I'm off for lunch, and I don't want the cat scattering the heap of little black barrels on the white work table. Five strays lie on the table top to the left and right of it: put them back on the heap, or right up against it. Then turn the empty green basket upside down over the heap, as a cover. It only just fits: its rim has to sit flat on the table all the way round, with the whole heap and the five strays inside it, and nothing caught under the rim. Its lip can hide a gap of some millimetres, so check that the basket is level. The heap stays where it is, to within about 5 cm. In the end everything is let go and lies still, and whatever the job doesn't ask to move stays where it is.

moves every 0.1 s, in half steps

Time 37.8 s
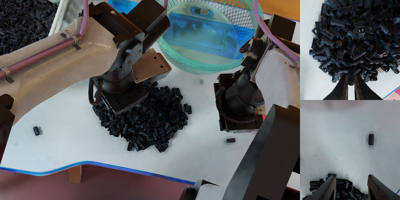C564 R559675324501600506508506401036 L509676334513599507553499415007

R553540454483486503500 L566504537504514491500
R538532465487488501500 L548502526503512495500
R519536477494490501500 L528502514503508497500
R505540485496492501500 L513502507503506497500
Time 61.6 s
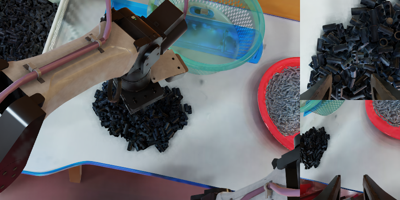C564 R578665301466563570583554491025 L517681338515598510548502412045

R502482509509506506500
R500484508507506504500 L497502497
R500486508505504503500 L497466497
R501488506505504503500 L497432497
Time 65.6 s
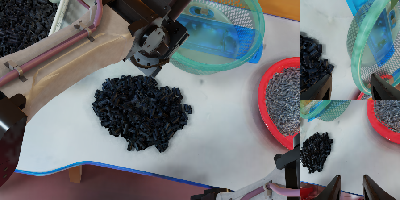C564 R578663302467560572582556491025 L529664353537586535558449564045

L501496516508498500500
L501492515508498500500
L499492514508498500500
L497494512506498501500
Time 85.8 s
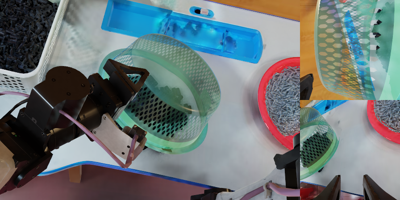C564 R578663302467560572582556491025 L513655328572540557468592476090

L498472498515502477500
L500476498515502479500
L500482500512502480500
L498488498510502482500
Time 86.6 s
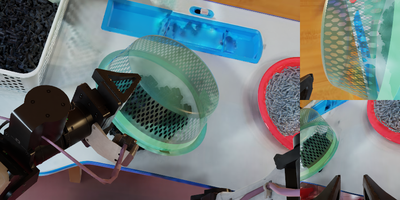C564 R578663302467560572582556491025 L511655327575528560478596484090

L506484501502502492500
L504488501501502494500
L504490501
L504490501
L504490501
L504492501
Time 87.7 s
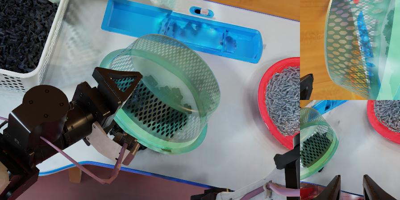C564 R578663302467560572582556491025 L511654327576525559479597485090

L488524497498500498480
L473550494498500500480
L473552492498500500489
L475546495
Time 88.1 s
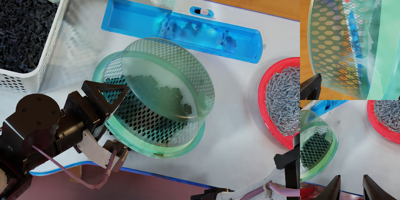C564 R578663302467560572582556491025 L507663326575529559478596481070

L480528498505502497500
L474530497
L465540492502500500500
L471534490
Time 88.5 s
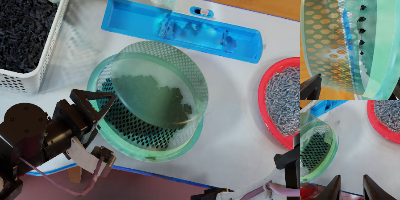C564 R578663302467560572582556491025 L502670325575530559478595480070

L480524490
L488516491506504499500
L490514492506504499500
L491514492
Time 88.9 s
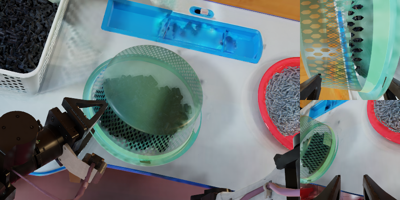C564 R578663302467560572582556491025 L499675324575530559478595480070

L494514491504502501500
L495512493
L495510495
L497510495
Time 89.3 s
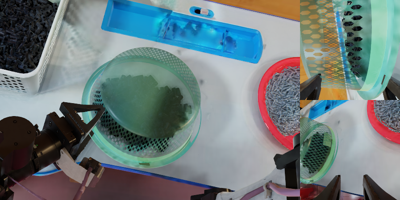C564 R578663302467560572582556491025 L498677323575530559478595480070

L495510495
L493504494496502511500
L491498492487502522500
L490494492482502529500
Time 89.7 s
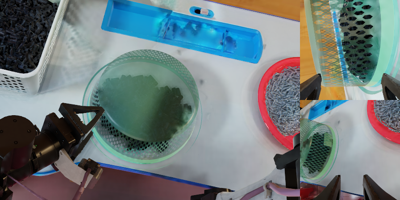C564 R578663302467560572582556491025 L498676322574533558475594478070

L488500489476502534500
L486526489477500532500
L486542489478500528500
L488544487483500521500
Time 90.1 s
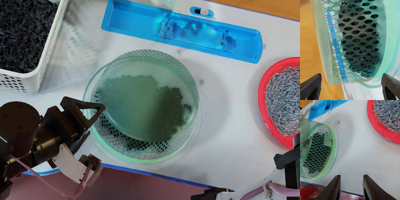C564 R578663302467560572582556491025 L497675321571544554466590472070

L491526492491500514500
L496510499498500510500
L500504502501500506500
hold
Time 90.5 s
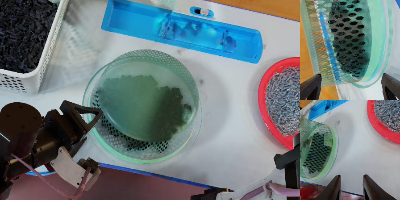C564 R578663302467560572582556491025 L496677320570548553463588469070

hold
hold
hold
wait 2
L502496502
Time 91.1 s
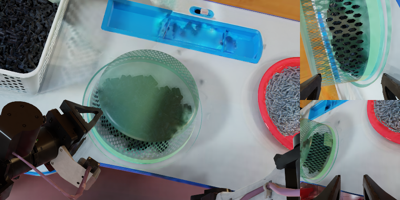C564 R578663302467560572582556491025 L496678321569549553462587469070

L500496502
L500494502
L502494500
L504492501
L481462484500500500500
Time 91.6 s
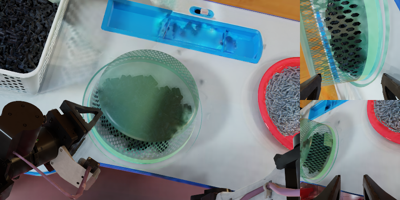C564 R578663302467560572582556491025 L495678321568550553461587469070

L458430468499500504500
L448406458496500507500
L443418451487500512500
L459490454476502517500
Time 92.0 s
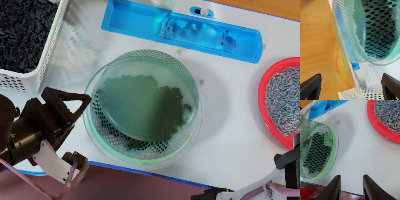C564 R578663302467560572582556491025 L490656318569544558464590476070

L473542464471504520500
L485566474472504518500
L492550482479504512500
L498524491489502504500
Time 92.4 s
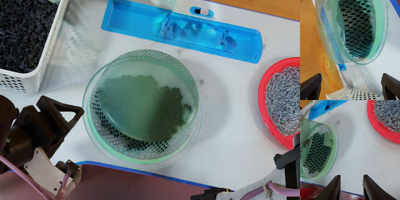C564 R578663302467560572582556491025 L487662314565555552456583466070

L501510496494502501500
L502506498
L502506498
L502504498
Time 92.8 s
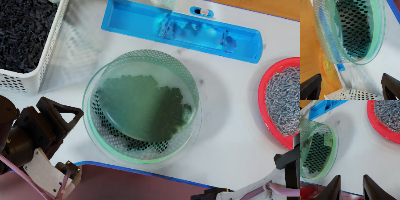C564 R578663302467560572582556491025 L487663314564556552455583466070

L502504498
L502504498
L502504500
L502504500
L504502499
L504504499
L502504500
L502502500
L504502501
L504502501
L504502501
L504502501
L504502501
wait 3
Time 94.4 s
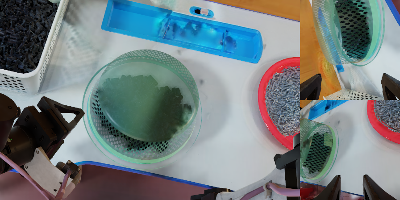C564 R578663302467560572582556491025 L487663314565557551455582465070

hold
hold
hold
hold
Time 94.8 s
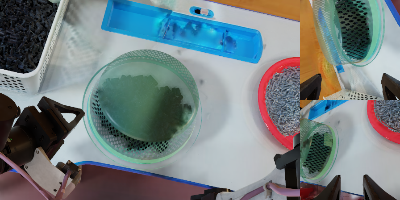C564 R578663302467560572582556491025 L487663314565557551455582465070

done
